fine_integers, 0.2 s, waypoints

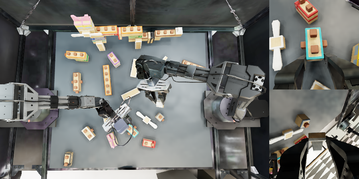R 25 -126 117, -64 -41 -65, -14 -77 62, 30. L -89 19 32, -53 -56 -63, -72 70 -1, 31. Camera 0 0 850, 11 -2 -99, 0 -100 2
2538,-12603,11663,23775,-4698,-8046,3041,-8900,1863,3167,8855,-21174,4369,3125

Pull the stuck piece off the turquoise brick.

2526,-12641,11574,23817,-4635,-8056,0,-8929,1912,3035,8919,-21182,4278,0
